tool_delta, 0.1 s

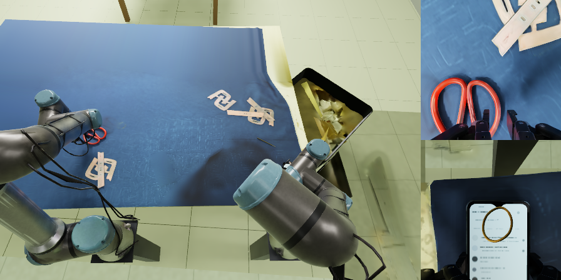R 375 1049 377, 0 100 0, -100 0 6, 78. L -619 1020 576, 0 100 0, -59 0 -81, 26. Camera 1059, 0 87 49, 100 0 0

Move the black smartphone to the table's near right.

R500499504500500500510 L500500500500500500499
